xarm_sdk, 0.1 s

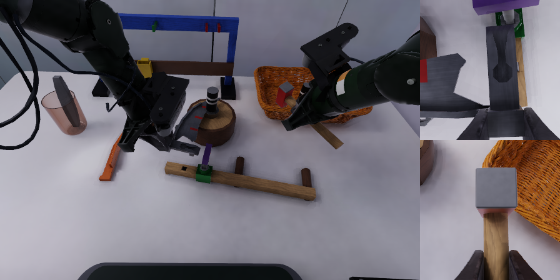R 330 -212 138, 59 13 -80, 50 -83 24, 16. L 279 61 93, -7 -34 -94, -97 24 -2, 24. Camera -19 -18 439, 65 -3 -76, 0 -100 3
right.set_servo_cartesian([329.7, -212.3, 138.0, 163.1, -33.6, 40.9])
right.set_gripper_position(135)
left.set_servo_cartesian([278.7, 60.6, 93.0, -178.9, -20.2, -104.3])
left.set_gripper_position(202)

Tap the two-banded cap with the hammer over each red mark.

right.set_servo_cartesian([323.6, -237.9, 120.7, 163.9, -34.9, 38.1])
right.set_gripper_position(0)
left.set_gripper_position(0)
